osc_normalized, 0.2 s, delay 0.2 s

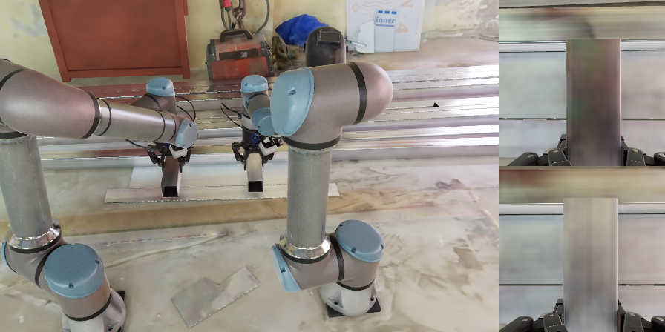R 446 -136 93, 0 0 -100, -9 -100 0, 52. L 467 132 92, 0 0 -100, -8 -100 0, 52. Camera -624 13 1000, 76 -9 -64, -12 -99 0

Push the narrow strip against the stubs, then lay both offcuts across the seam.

[-0.006, 0.002, -0.065, 0.000, 0.000, 0.000, 0.75, -0.003, 0.003, -0.070, 0.000, 0.000, 0.000, 0.73]
